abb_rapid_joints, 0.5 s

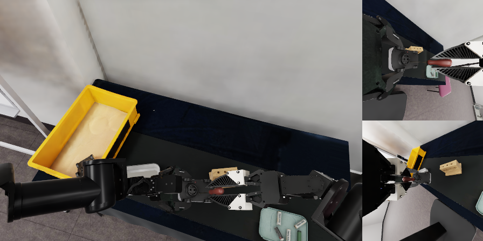R joints -80 -47 113 -91 141 10 -39, 431 5 285, -7 73 -68, -93 -29 -21, 22. L joints -41 48 -86 -92 31 10 -10, 444 69 190, 37 -63 -68, -93 -30 -21, 76. Camera 179 20 1058, 51 17 -84, 31 -95 0
T_ROB_R: MoveAbsJ [-79.5,-46.8,112.7,-91.1,141.5,9.9,-38.5], vmax, fine, tool0;
T_ROB_R: g_MoveTo 21.7;
T_ROB_L: MoveAbsJ [-41.5,48.3,-86.4,-91.5,31.1,10.0,-10.2], vmax, fine, tool0;
T_ROB_L: g_MoveTo 76.1;

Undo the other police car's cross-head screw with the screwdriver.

T_ROB_R: MoveAbsJ [-79.5,-43.4,112.6,-84.5,146.8,18.5,-42.7], vmax, fine, tool0;
T_ROB_R: g_MoveTo 0.0;
T_ROB_L: MoveAbsJ [-41.5,48.3,-86.4,-91.5,31.1,10.1,-10.2], vmax, fine, tool0;
T_ROB_L: g_MoveTo 35.7;
